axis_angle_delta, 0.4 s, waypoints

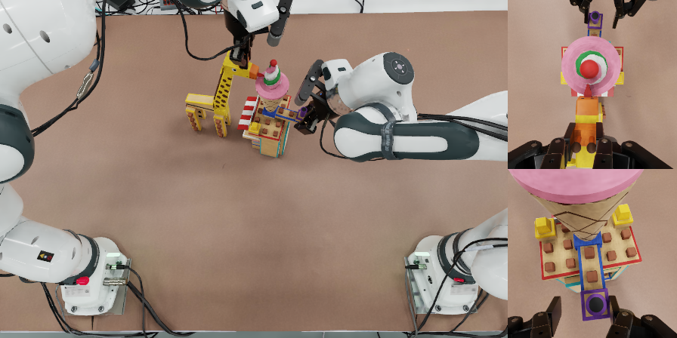R 371 -106 223, 20 38 -90, 90 -43 2, 57. L 436 53 398, 0 1 -100, -96 27 0, 26. Camera -89 23 1038, 35 1 -94, 0 -100 -1

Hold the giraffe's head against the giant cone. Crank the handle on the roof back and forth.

right position: -2.5 1.3 -0.7; rotation: -0.07 -0.04 -1.00 13.0; gripper: 5.6
left position: 0.0 0.0 0.0; gripper: 0.0
